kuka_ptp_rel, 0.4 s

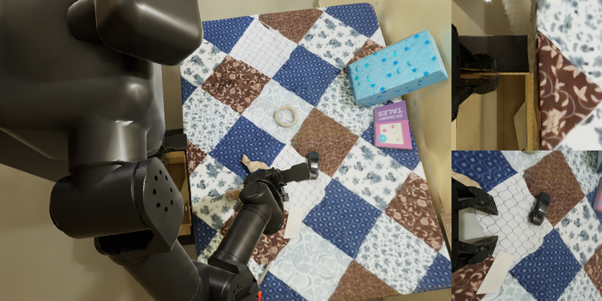R joints -22 -35 66 -87 -78 23 -45, 364 -134 32, 41 5 -91, 11 -99 -1, 48. L joints 24 13 -54 -70 49 10 44, -52 47 -92, 10 0 -100, 0 -100 0, 3. Camera 144 -295 1120, 3 28 -96, 99 -12 0

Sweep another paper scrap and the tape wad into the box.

R: PTP_REL {A1 0.30, A2 2.26, A3 0.84, A4 5.02, A5 2.19, A6 -1.82, A7 2.85}
L: PTP_REL {A1 -0.34, A2 0.18, A3 -0.64, A4 0.12, A5 0.54, A6 -0.33, A7 0.16}
L: GRIP(0.0)
